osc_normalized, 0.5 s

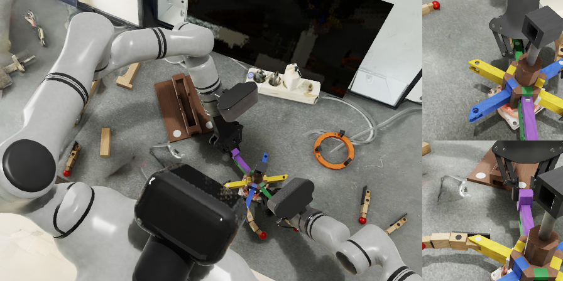R 282 -60 53, 24 59 -77, 93 -37 1, 12. L 333 70 87, -18 -45 -87, -93 37 0, 18. Camera 2 -65 1013, 32 19 -93, 51 -86 0

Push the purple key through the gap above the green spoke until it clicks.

[0.000, -0.002, -0.001, 0.000, 0.000, 0.000, 1.00, -0.041, -0.108, 0.005, -0.020, -0.004, 0.009, 1.00]
